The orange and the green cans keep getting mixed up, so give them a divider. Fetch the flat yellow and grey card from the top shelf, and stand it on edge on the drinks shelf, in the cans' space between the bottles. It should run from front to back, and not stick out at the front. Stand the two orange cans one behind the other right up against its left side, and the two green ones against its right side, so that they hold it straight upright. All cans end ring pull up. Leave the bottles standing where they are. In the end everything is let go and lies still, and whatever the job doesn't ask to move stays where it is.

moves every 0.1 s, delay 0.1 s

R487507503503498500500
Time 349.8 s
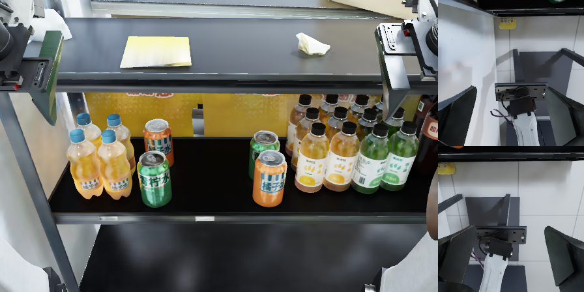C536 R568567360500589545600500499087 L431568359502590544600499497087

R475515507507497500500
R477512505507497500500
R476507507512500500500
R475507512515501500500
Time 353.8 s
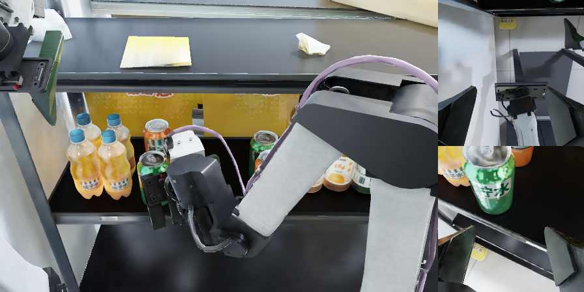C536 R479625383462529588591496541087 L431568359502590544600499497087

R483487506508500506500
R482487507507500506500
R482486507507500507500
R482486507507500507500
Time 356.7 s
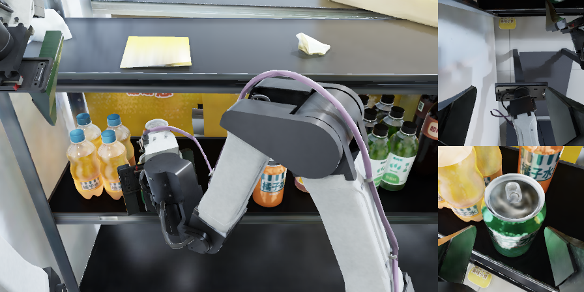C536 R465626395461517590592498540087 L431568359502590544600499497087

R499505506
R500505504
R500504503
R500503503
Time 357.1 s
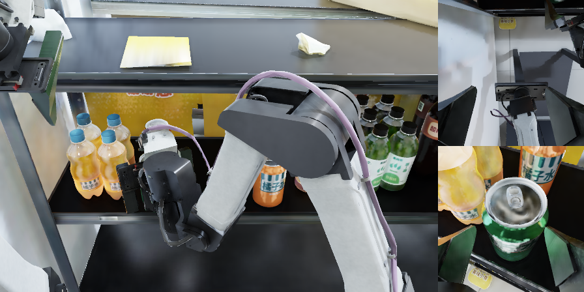C536 R464627396460517590591498540087 L431568359502590544600499497087

R501503503
R500503501
R500503500
R500502499
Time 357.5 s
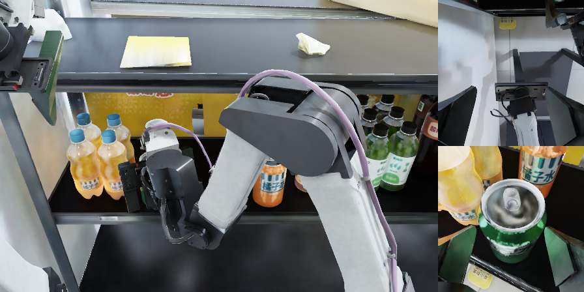C536 R464627397459517590591499542087 L431568359502590544600499497087

hold
hold
hold
R501501500499501499465
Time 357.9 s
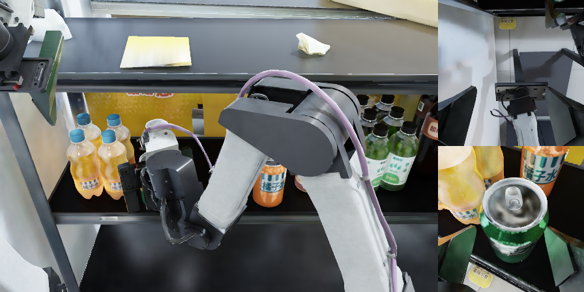C536 R464627397458518589591499543087 L431568359502590544600499497087

R501501500499501499465
R501501500499501499479
R500500499499500500488
R500501499499500500488
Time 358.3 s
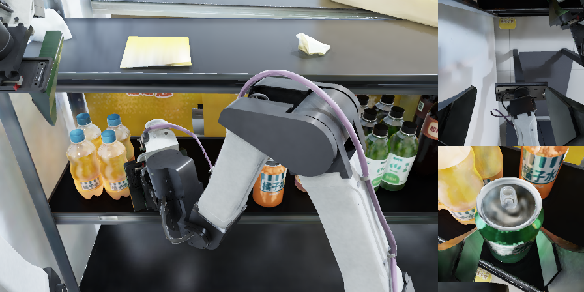C536 R464627397459518589591498542065 L431568359502590544600499497087

R500501499499500500488
R503492502499502500490
R506485504499503500490
R519485514500509500490
R531486523500516500490
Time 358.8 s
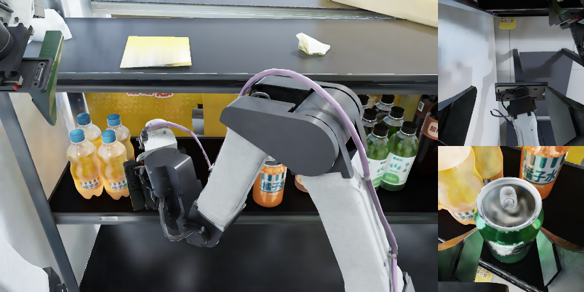C536 R464627398459519589591498542065 L431568359502590544600499497087

R532486525501517501490
R538486530502521502490
R542486531503523502490
R539485529503521502490
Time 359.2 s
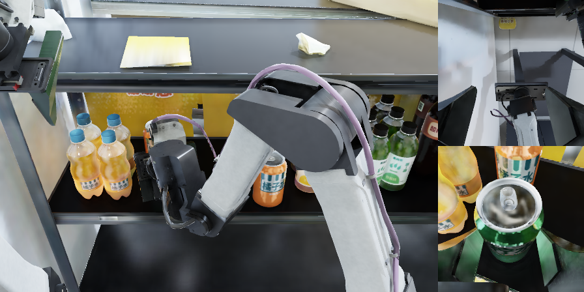C536 R471627403470521593595497532065 L431568359502590544600499497087

R542485531503523502490
R541485531504523502490
R538485529504522503490
R534486526505520504490
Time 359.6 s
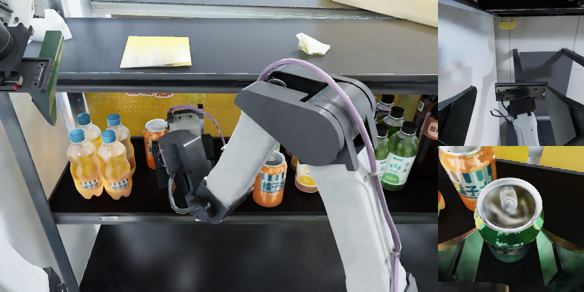C536 R482627411487523596599495515065 L431568359502590544600499497087

R528486522505518505490
R522486520506516505490
R519486517506514505490
R516486515506512505490
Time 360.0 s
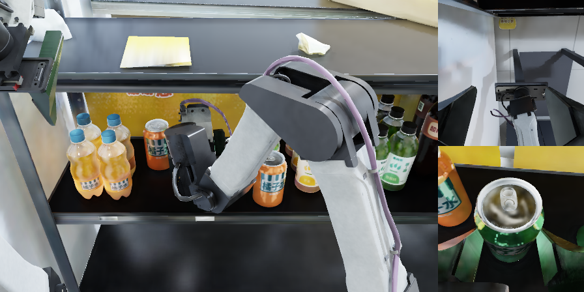C536 R489627417499523597600493502065 L431568359502590544600499497087

R513489512506510505490
R510492510506509505490
R508495509506508504490
R508498508506507504490
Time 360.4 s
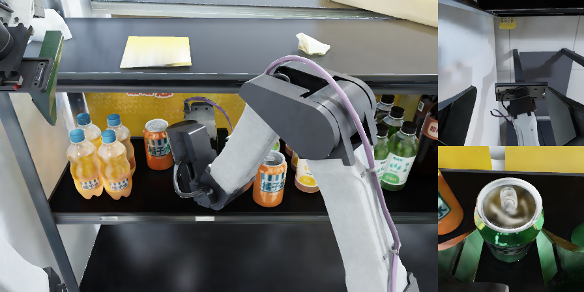C536 R491627418504522597600494498065 L431568359502590544600499497087

R508499507505506504490
R508499506505506503490
R508499505504505503490
R508499505503505502490
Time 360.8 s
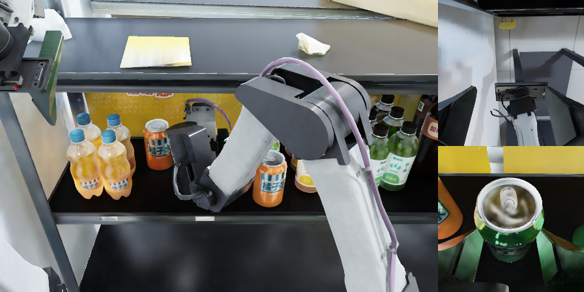C536 R491627419505520598600495496065 L431568359502590544600499497087

R507499505503505502490
R507499504503505502490
R507499504503505502490
R507499503502504502490
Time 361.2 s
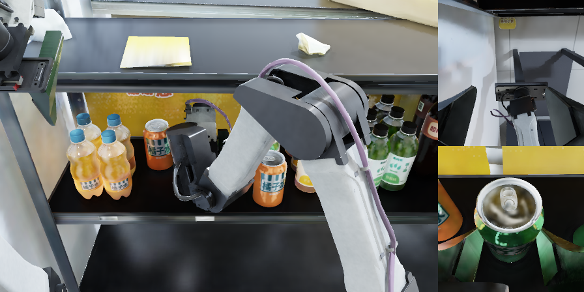C536 R491627420506519598600496495065 L431568359502590544600499497087

R506499503502503501490
R505499502
R503499501
R501499500
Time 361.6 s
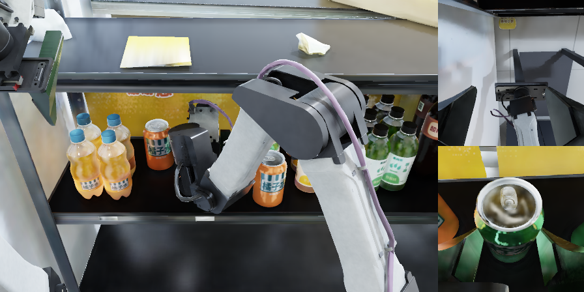C536 R493627420508518598600498492065 L431568359502590544600499497087

hold
hold
hold
hold
R500499499500500500514
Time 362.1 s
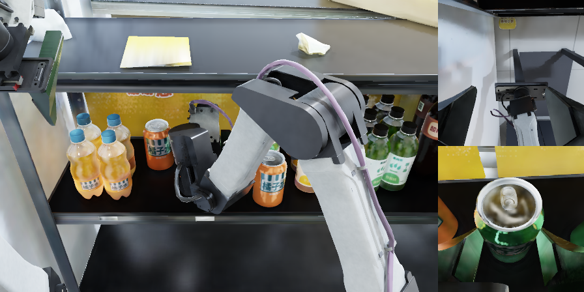C536 R493627421509517598600498491065 L431568359502590544600499497087

R500499499500500500512
R500499499500499500510
hold
R498500499
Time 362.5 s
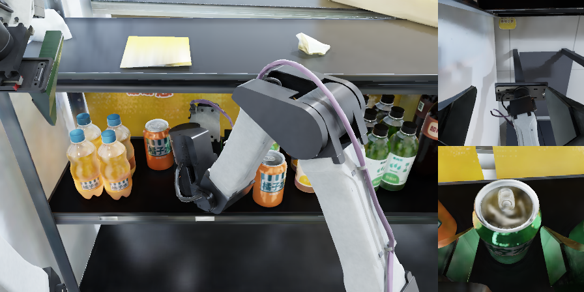C536 R494627421510517598599498490077 L431568359502590544600499497087

R498501498
R497501493
R497501488
R497501482
R498499479
R495494473
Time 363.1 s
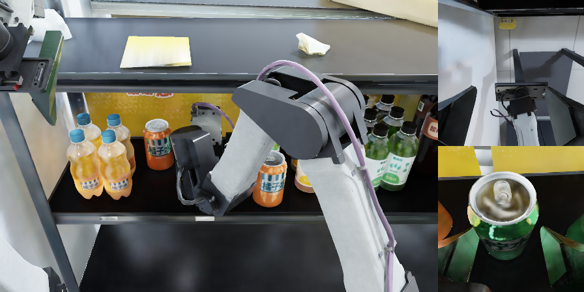C536 R495629419510518598599496490077 L431568359502590544600499497087

R494488469
R499482463502503503500
R505481459503506504500
R516485457502510504500
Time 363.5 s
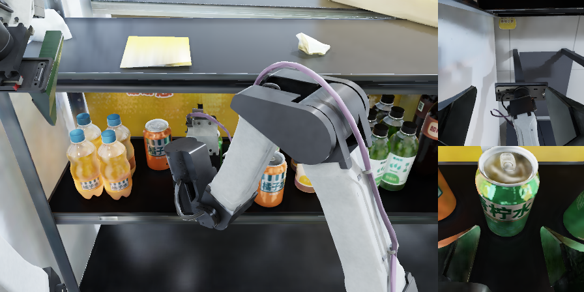C536 R493629410509518598600495492077 L431568359502590544600499497087

R525490457501512502500
R530493459500514501500
R533494460500513501500
R535495460500511500500
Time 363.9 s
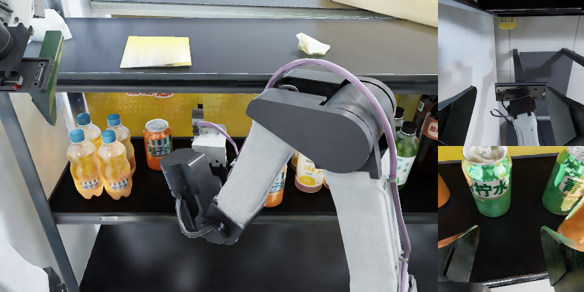C536 R499625398517517597598497483077 L431568359502590544600499497087

R533497465500509500500
R535497472500506499507
R535498478499504499507
R535498482499503498500
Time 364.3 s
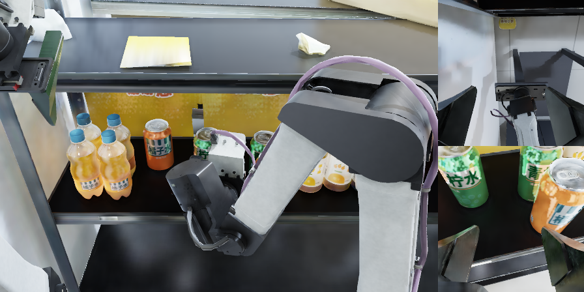C536 R508624389524516596597498476081 L431568359502590544600499497087

R529497486
R524498490
R522499493
R519498496
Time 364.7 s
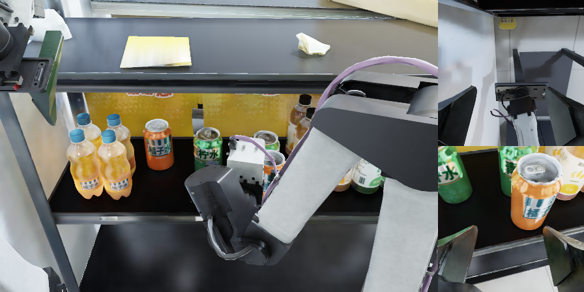C536 R515623385525517595597497475083 L431568359502590544600499497087

R515497497
R512497497
R511497497
R510498497
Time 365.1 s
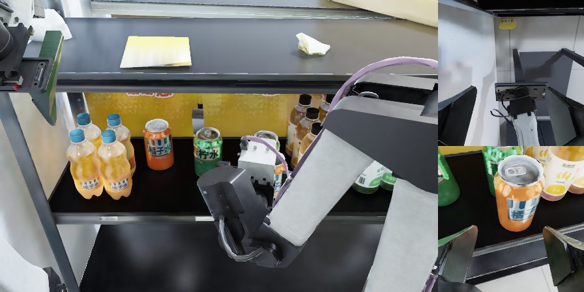C536 R520623385527516595596497473083 L431568359502590544600499497087

R508498497
R504498497
R502499498
R501499498
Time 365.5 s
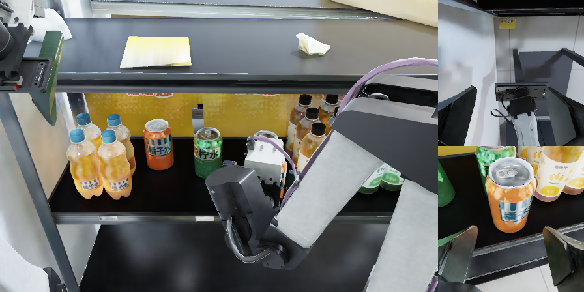C536 R522623385528516595596497473083 L431568359502590544600499497087

R501500498
R501500497
R501500497
R501500498
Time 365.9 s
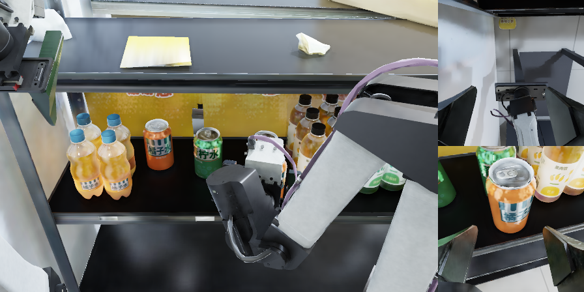C536 R522622385527516595596497473083 L431568359502590544600499497087

hold
R500502499
R501502499
R501502499
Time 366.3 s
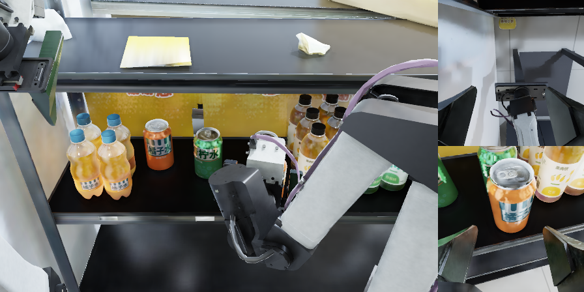C536 R522622384525516595597498474083 L431568359502590544600499497087

R501502499
R501502499
hold
hold
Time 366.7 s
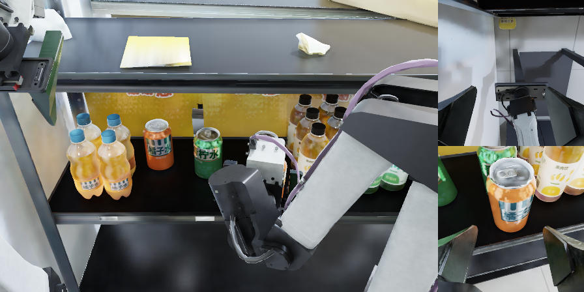C536 R522622384525517595597498475083 L431568359502590544600499497087

hold
hold
hold
R502504507
R504509514
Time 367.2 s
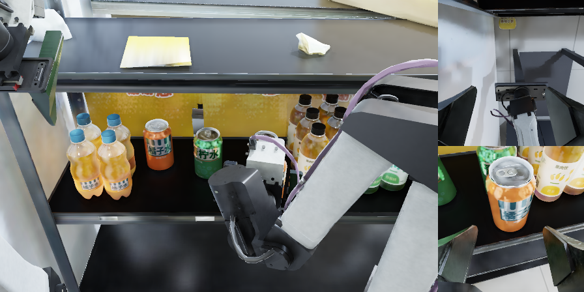C536 R522622384526517595597497475083 L431568359502590544600499497087

R505511522
R503512524
R498506523502498503500
R494500519503497504500
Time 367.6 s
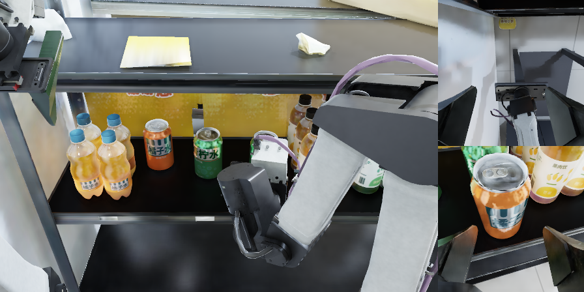C536 R527627389529519594596494472083 L431568359502590544600499497087

R492497518504497504500
R492496518504497504500
R493497518503498503500
R492495519503498503500
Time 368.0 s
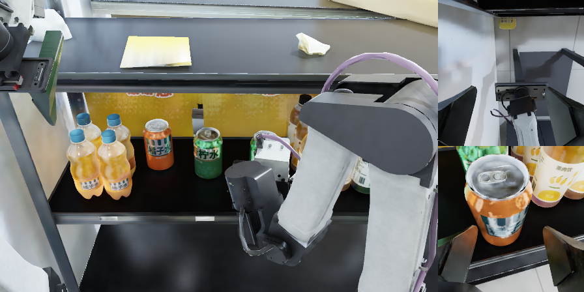C536 R528629392528519594596494473083 L431568359502590544600499497087

R491494519504498504500
R492495519504499504500
R493496517504499503500
R493496515503499503500
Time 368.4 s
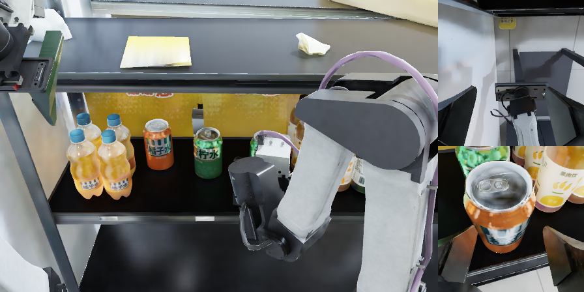C536 R528629395527519594596494474083 L431568359502590544600499497087

R492495512503499503500
R492494510503499503500
R492495510503499503500
R492495509503499503500
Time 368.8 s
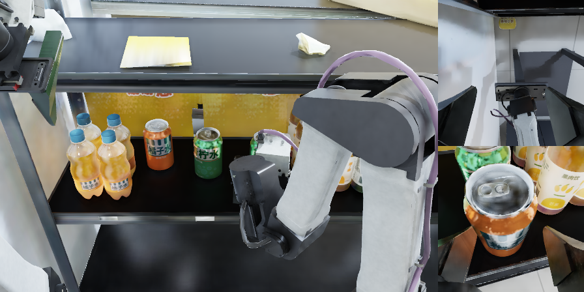C536 R528629396527519594596495474083 L431568359502590544600499497087

R493495509503499503500
R494495508503500502500
R496497505
R498498503
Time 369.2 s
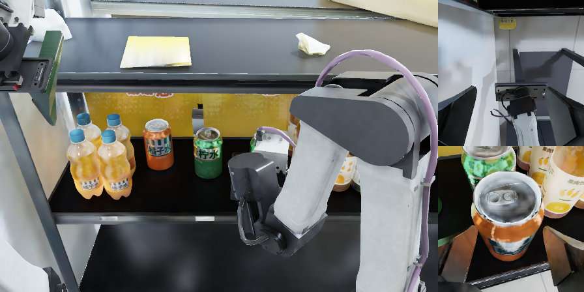C536 R526628398526518595597497474083 L431568359502590544600499497087

hold
hold
hold
hold
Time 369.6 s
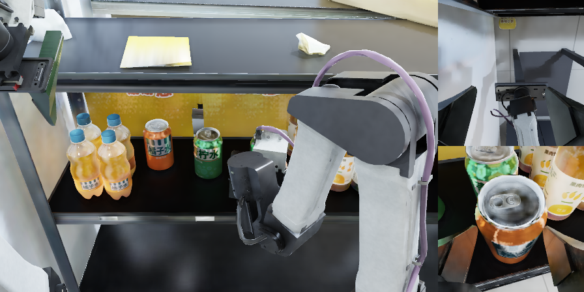C536 R526628398526517595597498474083 L431568359502590544600499497087

hold
R500500499500500500468
R500501499500500500468
R500500499500500500481
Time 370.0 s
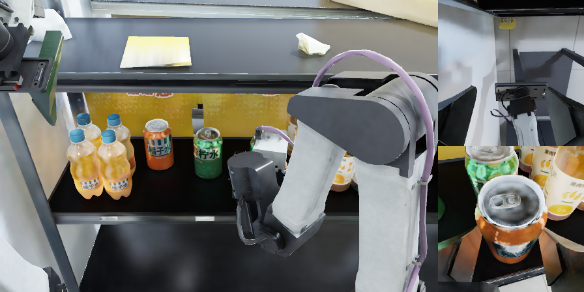C536 R526628398526517595597498474068 L431568359502590544600499497087

R500501499500500500487
R500501499500500500487
R500501499500500500487
R495492499500497500490
R490484499500494500490
R478484498500488500490
R467484497500483500490
